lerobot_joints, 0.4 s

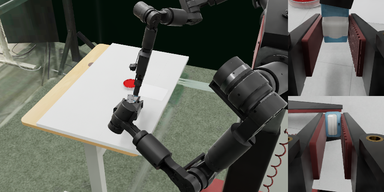R joints -18 93 58 -61 35 102 51, 477 42 91, 20 3 -98, 16 -99 0, 13. L joints 62 96 -92 -82 -67 63 63, 480 50 50, 16 -91 -37, -98 -17 0, 24. Camera 62 1068 915, 27 -74 -61, -94 -35 0
{"right_j1.pos": -18.4, "right_j2.pos": 93.0, "right_j3.pos": 58.4, "right_j4.pos": -60.7, "right_j5.pos": 34.8, "right_j6.pos": 102.3, "right_j7.pos": 50.9, "right_grip.pos": 15, "left_j1.pos": 62.2, "left_j2.pos": 96.0, "left_j3.pos": -92.4, "left_j4.pos": -81.5, "left_j5.pos": -66.5, "left_j6.pos": 62.7, "left_j7.pos": 62.6, "left_grip.pos": 28}

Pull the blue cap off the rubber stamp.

{"right_j1.pos": -18.4, "right_j2.pos": 93.0, "right_j3.pos": 58.4, "right_j4.pos": -60.7, "right_j5.pos": 34.8, "right_j6.pos": 102.3, "right_j7.pos": 50.9, "right_grip.pos": 0, "left_j1.pos": 62.3, "left_j2.pos": 95.9, "left_j3.pos": -92.3, "left_j4.pos": -81.5, "left_j5.pos": -66.6, "left_j6.pos": 62.6, "left_j7.pos": 62.7, "left_grip.pos": 21}
